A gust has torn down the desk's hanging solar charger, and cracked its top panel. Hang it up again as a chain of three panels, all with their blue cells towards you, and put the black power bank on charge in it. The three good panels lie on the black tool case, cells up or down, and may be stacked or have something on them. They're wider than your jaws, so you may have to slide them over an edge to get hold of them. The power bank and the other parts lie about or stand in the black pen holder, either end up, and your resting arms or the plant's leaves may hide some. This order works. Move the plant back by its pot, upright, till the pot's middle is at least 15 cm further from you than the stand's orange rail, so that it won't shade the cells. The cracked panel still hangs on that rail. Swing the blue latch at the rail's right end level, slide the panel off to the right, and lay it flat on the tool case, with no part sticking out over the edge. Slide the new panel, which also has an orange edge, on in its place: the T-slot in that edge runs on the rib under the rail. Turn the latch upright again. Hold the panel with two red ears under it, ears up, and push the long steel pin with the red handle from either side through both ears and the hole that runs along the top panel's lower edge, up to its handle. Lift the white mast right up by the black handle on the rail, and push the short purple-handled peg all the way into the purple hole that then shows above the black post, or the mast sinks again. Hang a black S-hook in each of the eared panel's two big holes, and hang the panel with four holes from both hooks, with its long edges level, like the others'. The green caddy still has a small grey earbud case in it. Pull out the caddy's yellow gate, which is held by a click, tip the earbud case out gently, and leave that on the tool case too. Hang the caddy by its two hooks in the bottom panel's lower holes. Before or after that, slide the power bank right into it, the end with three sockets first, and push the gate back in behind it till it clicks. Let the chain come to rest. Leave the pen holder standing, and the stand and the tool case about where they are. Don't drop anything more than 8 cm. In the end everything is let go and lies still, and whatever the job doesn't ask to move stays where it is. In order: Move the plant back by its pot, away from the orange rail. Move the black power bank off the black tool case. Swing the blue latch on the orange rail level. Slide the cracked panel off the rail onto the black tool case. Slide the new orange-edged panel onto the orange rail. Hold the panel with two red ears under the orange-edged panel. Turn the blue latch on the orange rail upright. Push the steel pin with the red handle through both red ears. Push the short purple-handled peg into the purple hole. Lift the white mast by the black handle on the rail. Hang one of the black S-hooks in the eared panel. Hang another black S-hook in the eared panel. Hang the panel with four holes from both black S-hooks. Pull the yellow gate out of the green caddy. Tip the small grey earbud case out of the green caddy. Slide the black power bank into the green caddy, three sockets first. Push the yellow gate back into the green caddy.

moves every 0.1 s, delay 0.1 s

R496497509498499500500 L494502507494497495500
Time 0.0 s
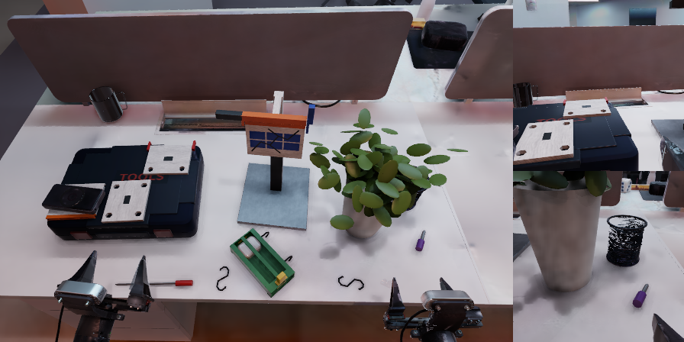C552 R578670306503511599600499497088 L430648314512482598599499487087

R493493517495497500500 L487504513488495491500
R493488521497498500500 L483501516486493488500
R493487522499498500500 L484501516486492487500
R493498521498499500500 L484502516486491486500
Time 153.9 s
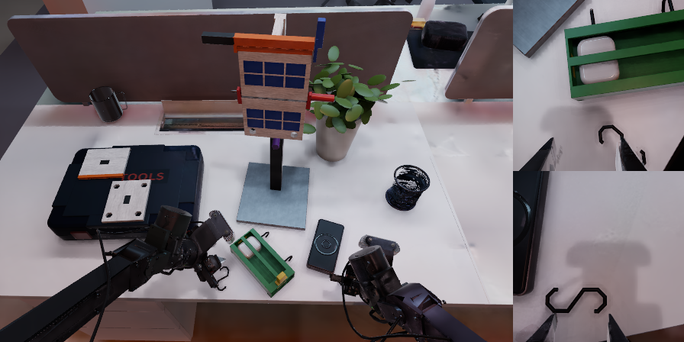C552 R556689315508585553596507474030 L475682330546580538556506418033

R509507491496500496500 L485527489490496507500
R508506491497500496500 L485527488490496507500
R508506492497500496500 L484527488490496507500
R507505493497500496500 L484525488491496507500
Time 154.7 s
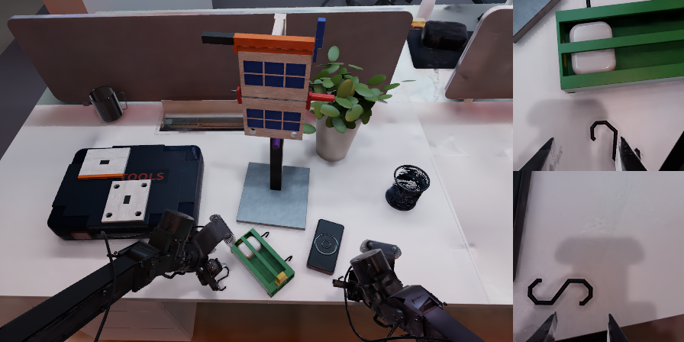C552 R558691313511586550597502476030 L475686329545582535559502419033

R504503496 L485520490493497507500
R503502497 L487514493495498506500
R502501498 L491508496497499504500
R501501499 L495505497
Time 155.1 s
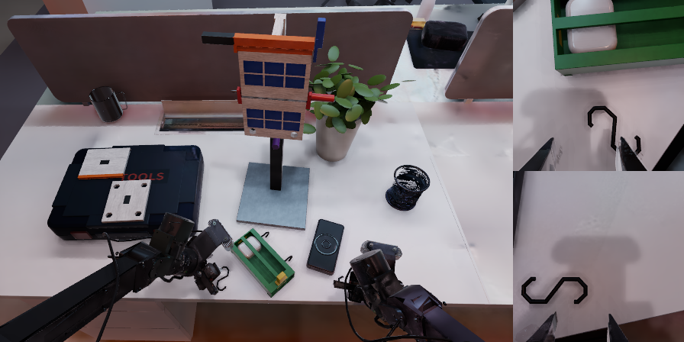C552 R559691312512586549597500475030 L472690327541586531560501420033

L498503498
L499502499
hold
hold
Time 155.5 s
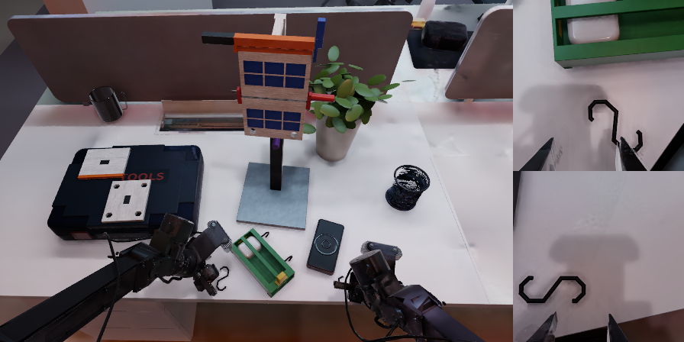C552 R560691312513586548597500475030 L471691326540587531560501420033

hold
R500507502500500500480 L502507503500499500478
R500515505500501500480 L504515505500499500478
R500517507501501501490 L505517507501499500488
R499514509 L507513508
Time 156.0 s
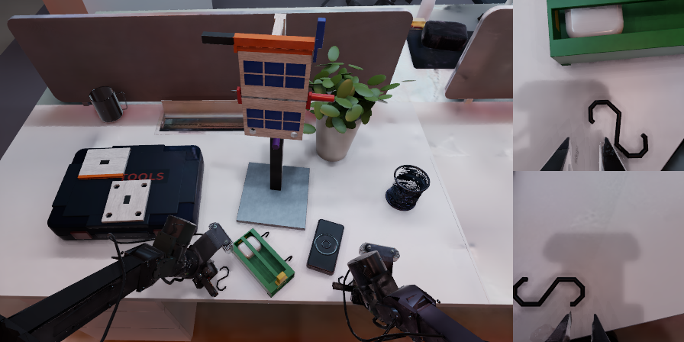C552 R560695312514587547597499474011 L471695327538587530560501420012

R499510508 L506509507
R499509506 L505507506
R499507504 L504506505
R498507503 L504506504
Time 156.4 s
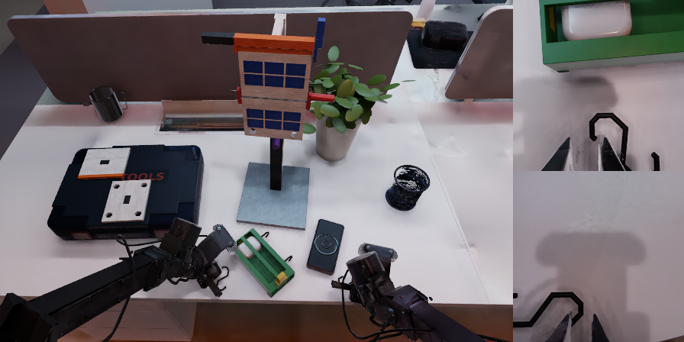C552 R560699314514586548596499473010 L473699329538587531560501420011

R498505503 L503504503
R498506503 L503504503
R498507503 L504504503
R498507502 L504505502
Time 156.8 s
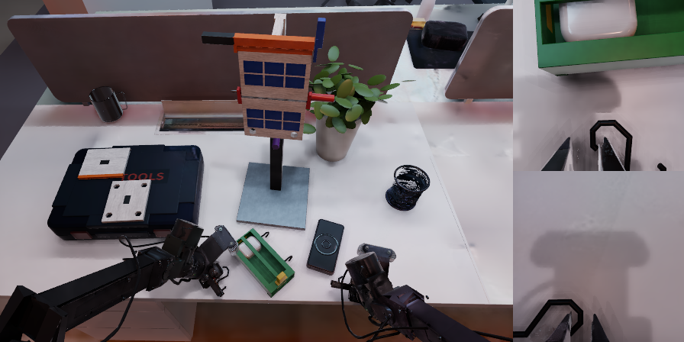C552 R560701315514586549596499473010 L473702329538587531560501420011

R498503502 L503502502
R498501501 L501502500
L500502499
L500502499
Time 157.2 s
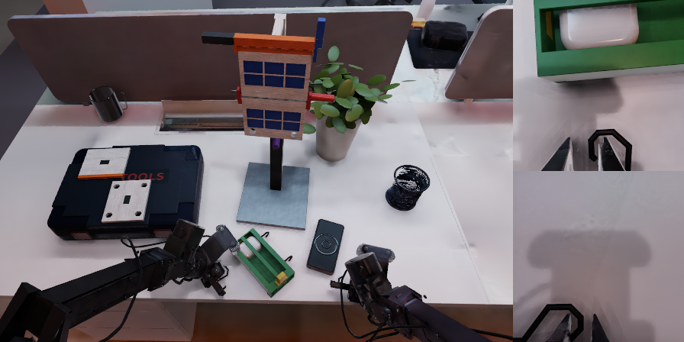C552 R560702316514586549596499473010 L474702330539586532560502420011

L500502499
L500502499
L500502499
L500502499
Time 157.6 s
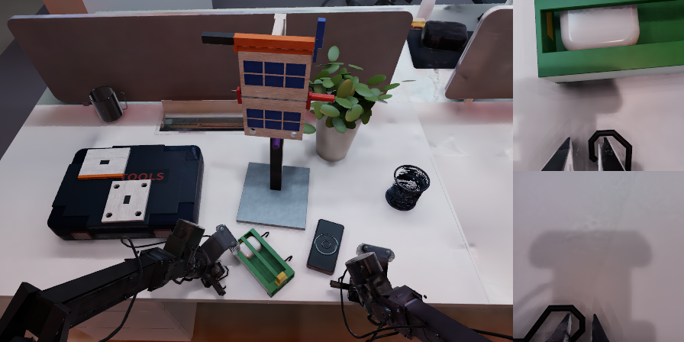C552 R560702316513586549596500473010 L474702330539586532561502421011

R500501499500500500490 L500502499499500500489
R500501499500500500490 L500502498499500500489
L498502499
L498502499
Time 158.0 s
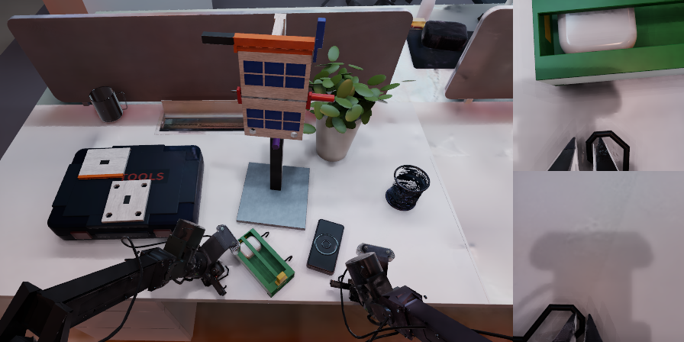C552 R560702316513586550596500473004 L475702330540586532560501420005

L498502499
L498502499
L498502499
L498502499
L498502499
L498502499
L498502499
L498502499
L498502499
L498502499
L499481500499499500497
L500460501500498498497
L504456507500493492497
L508465513500489487498
